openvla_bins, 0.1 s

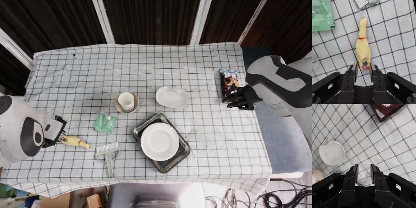R 306 -7 764, -41 28 87, 73 67 13, 24. L -409 135 771, 1 40 92, -31 87 -38, 24. Camera 865, -1 -40 -92

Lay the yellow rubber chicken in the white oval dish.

128 128 128 128 128 128 73 128 128 128 128 128 128 72
